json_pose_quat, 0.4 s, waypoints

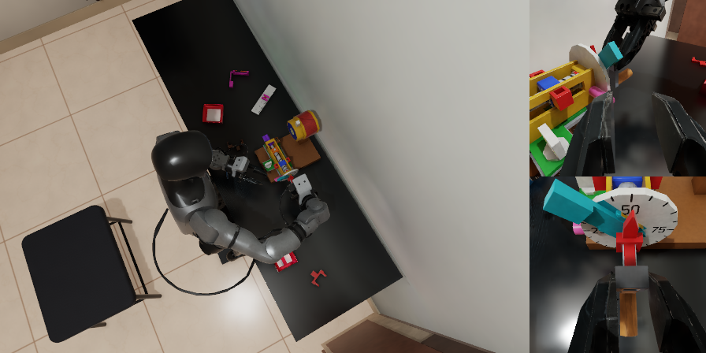R 311 -103 103, -3 72 -69, 100 3 -1, 22. L 219 -32 126, 68 -72 -13, -73 -69 0, 29. Camera 87 -322 1257, 12 25 -96, 90 -44 0
{"right": {"position": [0.311, -0.103, 0.103], "rotation": [0.286, -0.641, -0.658, -0.271], "gripper": 0.022}, "left": {"position": [0.219, -0.032, 0.126], "rotation": [0.260, 0.691, -0.297, 0.605], "gripper": 0.029}}

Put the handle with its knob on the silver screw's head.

{"right": {"position": [0.310, -0.099, 0.102], "rotation": [0.280, -0.642, -0.662, -0.267], "gripper": 0.000}, "left": {"position": [0.220, -0.032, 0.125], "rotation": [0.260, 0.692, -0.298, 0.604]}}
